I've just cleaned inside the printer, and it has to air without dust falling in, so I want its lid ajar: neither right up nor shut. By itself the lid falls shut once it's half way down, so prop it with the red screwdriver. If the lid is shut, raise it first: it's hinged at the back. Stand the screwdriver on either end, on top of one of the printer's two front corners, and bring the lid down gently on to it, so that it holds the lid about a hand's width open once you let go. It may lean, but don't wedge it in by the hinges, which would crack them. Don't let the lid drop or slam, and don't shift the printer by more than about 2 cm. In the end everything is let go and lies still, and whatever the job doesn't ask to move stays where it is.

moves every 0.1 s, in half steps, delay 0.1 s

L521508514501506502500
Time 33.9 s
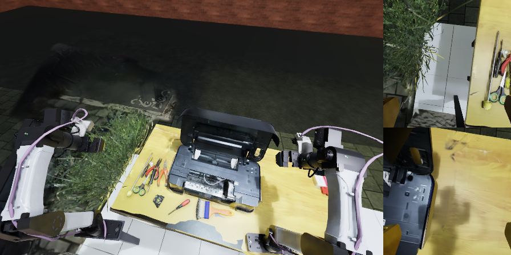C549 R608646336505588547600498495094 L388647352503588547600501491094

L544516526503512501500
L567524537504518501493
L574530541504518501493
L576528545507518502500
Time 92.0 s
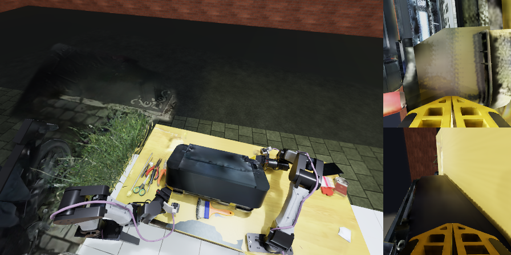C549 R593707372408521534521598495000 L476706328553532579484595472000

R493502465494498494500 L479480545508486498500
R492502463494498494500 L481480544506488498500
R491502465494498494500 L483482544505490496500
R489502468492496494500 L486482540505488496500
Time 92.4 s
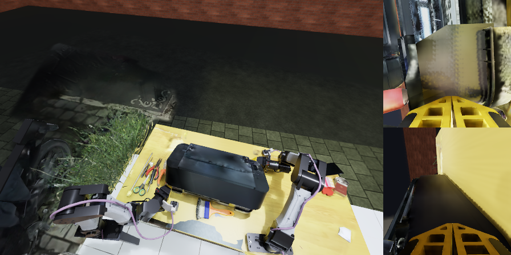C549 R594707370409521536521598495000 L475706329553532579484595473000

R487502473492496494500 L487484538505488496500
R486502475492494496500 L488484533505488496500
R486502475492494496500 L488484533505488496500
R486502475492494496500 L488484533505488496500
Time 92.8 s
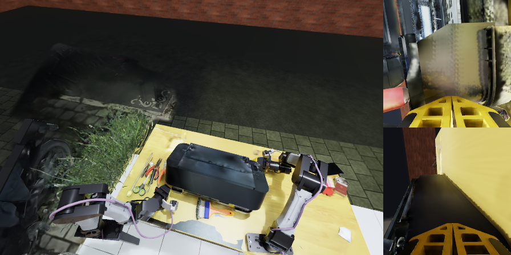C549 R595707369410522537522597495000 L475706330553532579484595473000

R486502475492494496500 L488484533505488496500
R486502475492494496500 L488484533505488496500
R486502475492494496500 L488484533505486496500
R491502486493494498500 L488490523504492499500
R496502495496496501500 L491496511502496499500
R509500510497500499514 L490496489502496499514
R525498525497506497506 L489496468500498500506
R549494526496512489514 L493488439500498500520
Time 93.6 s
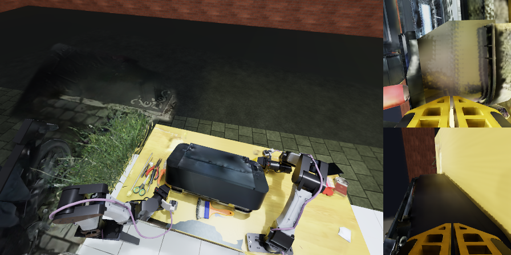C549 R595706369410523536522597494005 L474705330552531579484595473005

R566490521494516481509 L501482418498502501514
R574488514494518477508 L501492418497502505511
R574474507498518473519 L496496436497500509528
R565464506501514472519 L497498453497498511528
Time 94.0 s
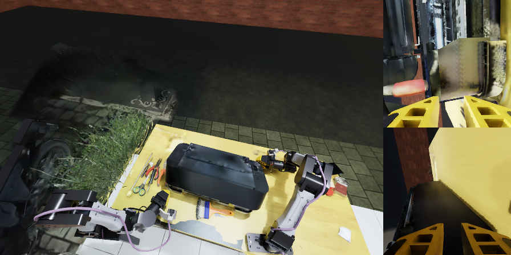C549 R603706370414529541525596485020 L474700318554527580488596475028

R556464503502512474510 L504492461497498509515
R547472503503510476500 L508492466498500507500
R540478502502508480515 L505500477498500507500
R535478503503508482515 L504508486499502509500
